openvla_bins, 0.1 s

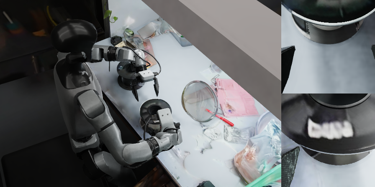R 79 133 1395, -25 -14 96, 95 -23 22, 82. L 28 12 1472, 22 97 9, -94 24 -24, 82. Camera 1199, 0 -64 -76

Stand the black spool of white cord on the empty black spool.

129 127 128 129 127 127 255 129 133 129 128 128 128 255
